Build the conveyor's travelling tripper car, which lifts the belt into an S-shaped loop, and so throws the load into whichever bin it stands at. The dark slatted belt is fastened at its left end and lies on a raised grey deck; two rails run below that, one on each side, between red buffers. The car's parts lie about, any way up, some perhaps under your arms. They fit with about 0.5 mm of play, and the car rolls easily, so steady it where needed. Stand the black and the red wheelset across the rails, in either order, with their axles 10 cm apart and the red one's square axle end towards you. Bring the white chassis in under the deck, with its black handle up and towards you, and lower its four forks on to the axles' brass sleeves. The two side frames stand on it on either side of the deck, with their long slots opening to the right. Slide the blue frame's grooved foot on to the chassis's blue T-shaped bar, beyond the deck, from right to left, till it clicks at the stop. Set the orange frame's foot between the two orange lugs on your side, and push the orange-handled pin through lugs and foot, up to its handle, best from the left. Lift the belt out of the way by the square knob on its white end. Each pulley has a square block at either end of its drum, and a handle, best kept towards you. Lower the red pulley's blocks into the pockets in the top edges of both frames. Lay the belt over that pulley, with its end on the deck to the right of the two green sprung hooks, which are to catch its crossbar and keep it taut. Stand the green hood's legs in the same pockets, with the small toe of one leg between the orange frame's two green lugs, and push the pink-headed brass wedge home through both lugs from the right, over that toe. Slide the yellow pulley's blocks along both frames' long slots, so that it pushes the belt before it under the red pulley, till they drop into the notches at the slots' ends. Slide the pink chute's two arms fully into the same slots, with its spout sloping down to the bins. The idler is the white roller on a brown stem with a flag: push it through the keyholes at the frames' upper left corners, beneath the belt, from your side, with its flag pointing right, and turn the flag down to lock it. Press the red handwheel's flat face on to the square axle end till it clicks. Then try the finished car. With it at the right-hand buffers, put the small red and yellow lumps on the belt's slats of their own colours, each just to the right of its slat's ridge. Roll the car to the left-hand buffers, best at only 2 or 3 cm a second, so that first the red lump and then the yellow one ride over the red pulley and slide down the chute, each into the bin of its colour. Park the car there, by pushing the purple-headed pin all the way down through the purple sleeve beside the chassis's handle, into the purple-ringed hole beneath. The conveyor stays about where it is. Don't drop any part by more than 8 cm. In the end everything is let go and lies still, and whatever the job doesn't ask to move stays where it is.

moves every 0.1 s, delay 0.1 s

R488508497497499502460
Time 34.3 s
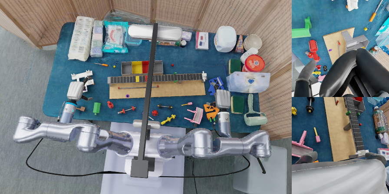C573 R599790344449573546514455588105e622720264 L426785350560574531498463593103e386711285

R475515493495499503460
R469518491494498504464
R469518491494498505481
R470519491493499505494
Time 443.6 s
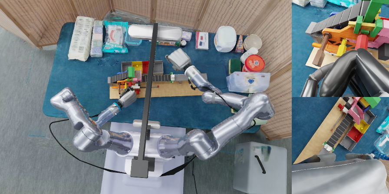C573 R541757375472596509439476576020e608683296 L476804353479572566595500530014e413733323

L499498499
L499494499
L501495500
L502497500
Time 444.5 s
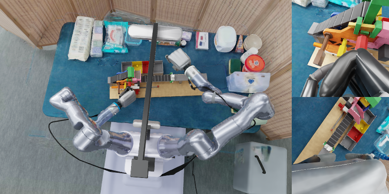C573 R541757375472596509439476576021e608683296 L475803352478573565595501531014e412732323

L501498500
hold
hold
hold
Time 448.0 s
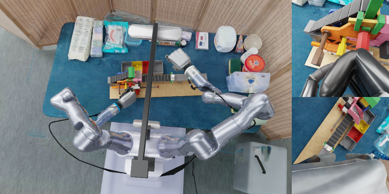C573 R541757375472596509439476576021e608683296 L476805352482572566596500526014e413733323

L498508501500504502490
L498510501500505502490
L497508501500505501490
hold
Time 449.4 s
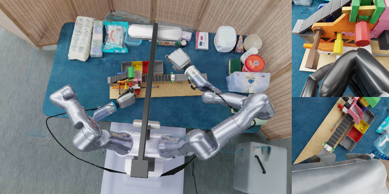C573 R541757375472596509439476576021e608683296 L476809352493572569599499510014e414730325

L497505500
L499502500
hold
L501502500500505500490
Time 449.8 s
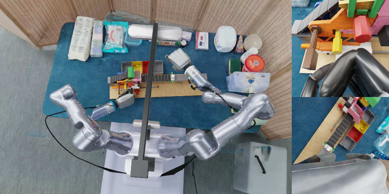C573 R541757375472596509439476576021e608683296 L476810352494572569600501507014e414729326

L501504500500509500490
L499503501501507500490
L500500501
hold
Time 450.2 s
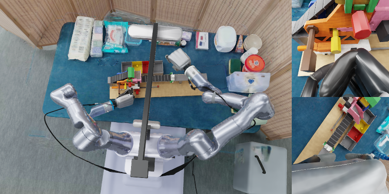C573 R541757375472596509439476576021e608683296 L476811352500572569600501499014e415729327

hold
hold
L500499500500500500514
L500499500500500500511
L500498499500500500511
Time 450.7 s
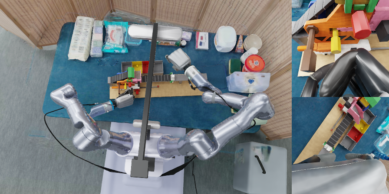C573 R541757375472596509439476576021e608683296 L476811352500572569600501499015e415728327

L500497498500500500507
L499488491499499500505
L498480484499498499500
L493477483496492495500
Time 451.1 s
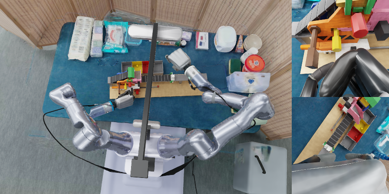C573 R541757375472596509439476576021e608683296 L475807349500573569600501499019e413727326

L488478486493487491500
L485479490492485490500
L485480492492484490500
L484481494492484490500
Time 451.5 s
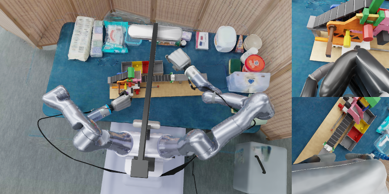C573 R541757375472596509439476576021e608683296 L470799344497580560598490519019e407724322

L483483495492485490500
L482485497493485490500
L482486497493485489500
L481488499493485488500
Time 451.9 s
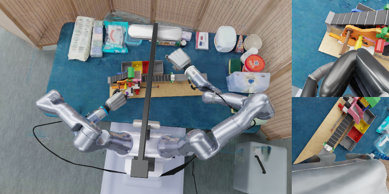C573 R541757375472596509439476576021e608683296 L464794342497587549589479541019e401723316

L480489501494485489500
L479491503495486489500
L478493504495486488500
L478494506495486488500
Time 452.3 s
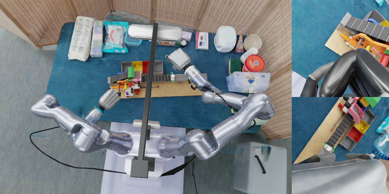C573 R541757375472596509439476576021e608683296 L456791342504591541574470560019e397723311

L478495507495487487500
L478497508496488486500
L476499510496488487500
L476501511496488487500
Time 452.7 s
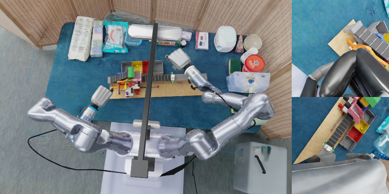C573 R541757375472596509439476576021e608683296 L448790344515593534557463573019e395722307

L477501511496489486500e493497489
L477499510497490486500e493495489
L475498510497490486500
L475495509496490486500
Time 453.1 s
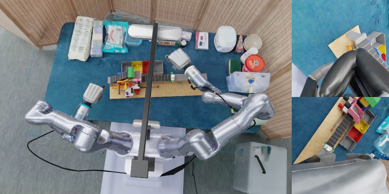C573 R541757375472596509439476576021e608683296 L440791348531590531536459584019e392720304

L474493509496490486500
L476492507497491487500
L479492506498493489500
L483492505499495491500
